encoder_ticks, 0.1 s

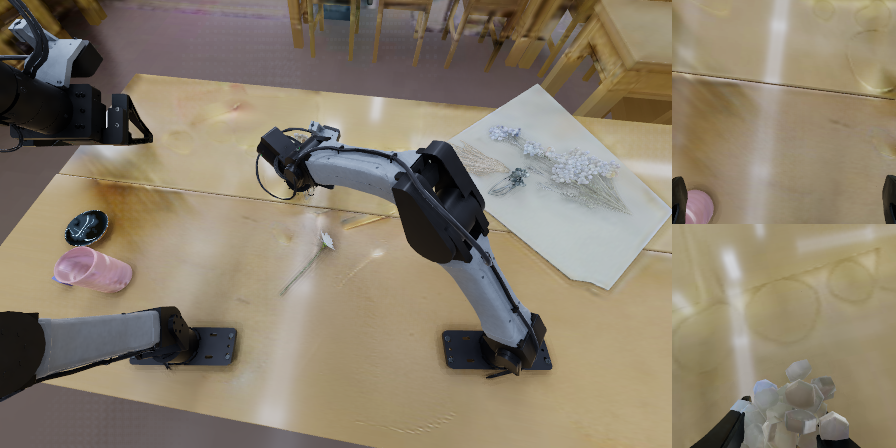R joints 51 139 113 -42 44 62, 426 37 62, 71 -23 -67, -33 -94 -2, 27. L joints 12 78 98 -84 7 10, 276 349 312, 45 -2 -89, -1 -100 2, 98. Camera -32 2 617, 46 1 -89, 1 -100 -1
2634,3633,3329,1571,2552,2759,27,2183,2932,3166,1087,2124,2167,98

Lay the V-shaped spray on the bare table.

2642,3660,3322,1579,2588,2771,0,2183,2932,3166,1087,2124,2167,98
